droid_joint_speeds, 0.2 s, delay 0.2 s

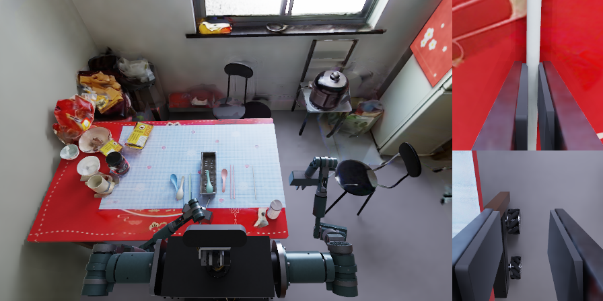R joints -71 74 101 -113 17 133 -3, 427 -414 124, 1 2 -100, 0 -100 -2, 23. L joints -92 -96 154 -113 0 119 -46, 282 131 15, -1 0 -100, -31 -95 1, 4. Camera -90 -40 1320, 54 2 -84, 0 -100 -2

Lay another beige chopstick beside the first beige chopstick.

[0.00, 0.00, 0.00, 0.00, 0.00, 0.00, 0.00, 0.71, -0.05, -0.27, -0.40, -0.15, -0.20, -0.06, -0.07, 0.97]
